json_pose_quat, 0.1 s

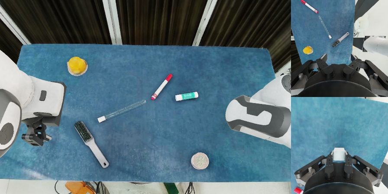R 438 -381 50, 0 -2 -100, -98 -21 1, 34. L 329 254 303, -2 1 -100, -100 -1 2, 85. Camera 195 -3 876, 36 1 -93, 5 -100 1
{"right": {"position": [0.438, -0.381, 0.050], "rotation": [0.007, 0.777, -0.629, 0.004], "gripper": 0.034}, "left": {"position": [0.329, 0.254, 0.303], "rotation": [0.005, 0.711, -0.703, -0.009], "gripper": 0.085}}

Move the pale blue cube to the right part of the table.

{"right": {"position": [0.434, -0.377, 0.032], "rotation": [0.002, 0.776, -0.631, -0.001], "gripper": 0.000}}
